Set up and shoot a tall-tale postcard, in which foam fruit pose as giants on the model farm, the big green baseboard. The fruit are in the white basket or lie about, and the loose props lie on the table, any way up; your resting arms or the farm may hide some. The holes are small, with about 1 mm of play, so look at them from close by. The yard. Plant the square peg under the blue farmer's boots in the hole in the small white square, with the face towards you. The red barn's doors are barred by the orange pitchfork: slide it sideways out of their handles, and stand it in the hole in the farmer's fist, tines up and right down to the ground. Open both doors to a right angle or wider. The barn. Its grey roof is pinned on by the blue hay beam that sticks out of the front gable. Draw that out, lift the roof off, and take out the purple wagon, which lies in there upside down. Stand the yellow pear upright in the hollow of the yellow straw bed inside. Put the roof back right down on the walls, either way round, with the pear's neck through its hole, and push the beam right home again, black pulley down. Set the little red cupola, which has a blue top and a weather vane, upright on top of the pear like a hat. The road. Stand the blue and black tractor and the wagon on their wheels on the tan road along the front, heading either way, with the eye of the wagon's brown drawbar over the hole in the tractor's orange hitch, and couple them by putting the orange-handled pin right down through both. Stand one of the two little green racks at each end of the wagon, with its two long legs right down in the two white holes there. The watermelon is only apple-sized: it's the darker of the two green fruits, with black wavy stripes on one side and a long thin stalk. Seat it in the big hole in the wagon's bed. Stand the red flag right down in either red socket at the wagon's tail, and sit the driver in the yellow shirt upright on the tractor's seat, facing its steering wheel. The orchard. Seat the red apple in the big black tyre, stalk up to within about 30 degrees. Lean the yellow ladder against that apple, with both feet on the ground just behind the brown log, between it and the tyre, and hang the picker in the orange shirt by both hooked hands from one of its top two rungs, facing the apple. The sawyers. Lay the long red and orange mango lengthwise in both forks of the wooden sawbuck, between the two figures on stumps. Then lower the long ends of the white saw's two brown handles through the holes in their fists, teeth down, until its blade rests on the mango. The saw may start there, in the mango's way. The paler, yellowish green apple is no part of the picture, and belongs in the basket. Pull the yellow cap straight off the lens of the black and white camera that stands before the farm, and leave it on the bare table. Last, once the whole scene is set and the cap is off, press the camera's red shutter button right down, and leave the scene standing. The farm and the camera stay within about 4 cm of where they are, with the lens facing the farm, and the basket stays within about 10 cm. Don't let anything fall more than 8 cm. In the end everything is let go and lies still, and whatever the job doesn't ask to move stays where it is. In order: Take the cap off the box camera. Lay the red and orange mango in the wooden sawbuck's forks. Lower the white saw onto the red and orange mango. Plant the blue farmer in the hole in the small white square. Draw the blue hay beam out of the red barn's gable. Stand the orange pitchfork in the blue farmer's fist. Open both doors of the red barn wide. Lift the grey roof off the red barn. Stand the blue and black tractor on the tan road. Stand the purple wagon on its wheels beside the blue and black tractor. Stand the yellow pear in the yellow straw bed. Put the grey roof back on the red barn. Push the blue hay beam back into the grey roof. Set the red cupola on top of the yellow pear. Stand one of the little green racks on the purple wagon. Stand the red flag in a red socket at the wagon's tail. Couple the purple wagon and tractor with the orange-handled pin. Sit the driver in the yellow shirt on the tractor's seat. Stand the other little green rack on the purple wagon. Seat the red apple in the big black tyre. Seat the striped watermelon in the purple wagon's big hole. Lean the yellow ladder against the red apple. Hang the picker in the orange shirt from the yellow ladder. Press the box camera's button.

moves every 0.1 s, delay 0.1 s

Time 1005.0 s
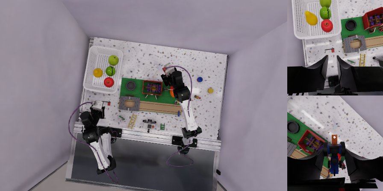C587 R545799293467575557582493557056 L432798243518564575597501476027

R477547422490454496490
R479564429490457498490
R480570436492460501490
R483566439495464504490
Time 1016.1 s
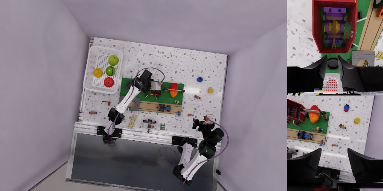C587 R599797224494565576600501507078 L505832281535594499494501400034

R506509499497503500500 L501507496500503502500
R505505500 L501506495499503502500
R503502501 L501506495499503502500
R502500501 L501505495499503502500
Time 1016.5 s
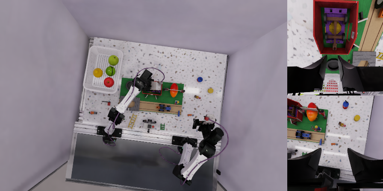C587 R599799223496567574600501504078 L505832282536593499494502400034

R501499501 L500505495499502502500
R501499502 L500505495
R501499502 L498505497
R501499502 L498503499
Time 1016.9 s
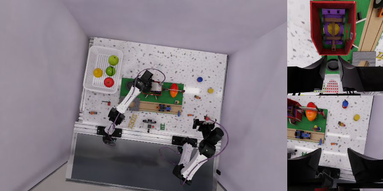C587 R600799223497567574600501504078 L506833281535594498491501400034

L498501499
hold
hold
hold
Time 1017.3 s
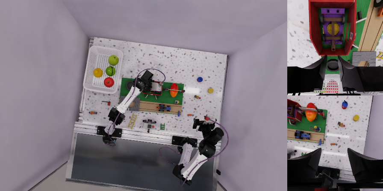C587 R600799224497567574600500504078 L506833281534594498491501400034

hold
L501508499500501501500
L503516497
L503516498
L507516501
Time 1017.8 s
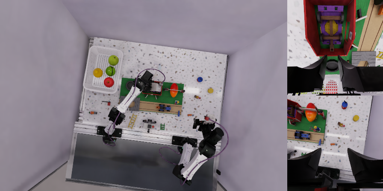C587 R600799224497567574600500504078 L505836279532595496491499400034

L510512505504501498500
L510509506504501498500
L508509505503500498500
L509506506503500498500
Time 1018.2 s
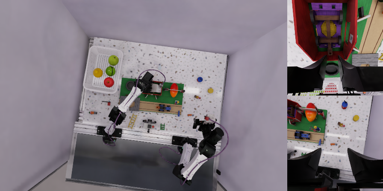C587 R600799224497567574600500504078 L506841278531595496490499401034

L508507505503500498500
L508506504
L507507503
L507506504
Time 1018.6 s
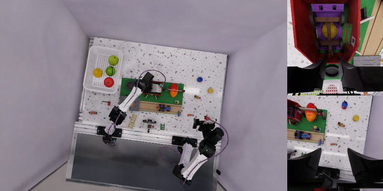C587 R600799224497567574600500504078 L506843279532595496490500401034

L507506504
L507507504
L507507503
L507507503
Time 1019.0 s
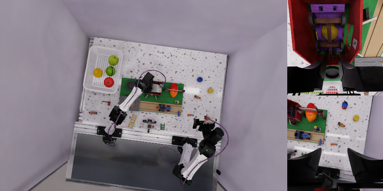C587 R600799224497567574600500504078 L507844279532595497489500401034

L506505503
L506503503
L505501503
L505501503
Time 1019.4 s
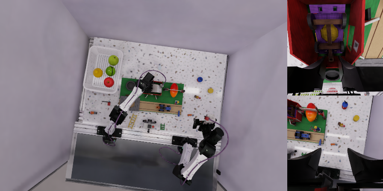C587 R600799224497567574600500504078 L507846279532595497489500401034

L505500503
L504501502
L503500501
L502500501
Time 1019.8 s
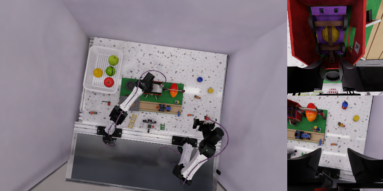C587 R600799224497567574600500504078 L508846280533594498489501401034

hold
hold
hold
hold
